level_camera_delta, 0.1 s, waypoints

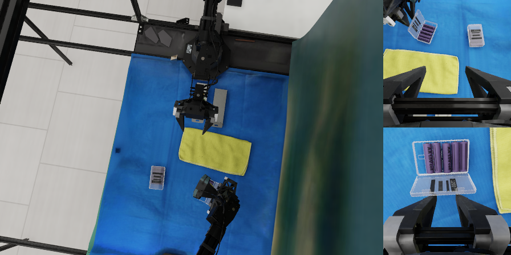R 99 1244 -39, -14 98 14, 47 -5 88, 30. L 3 1079 195, -12 68 -72, -99 -2 15, 65. Camera 1302, 0 98 18, 100 0 0

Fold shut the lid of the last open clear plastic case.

R473493510498498497501 L501500499500500500502
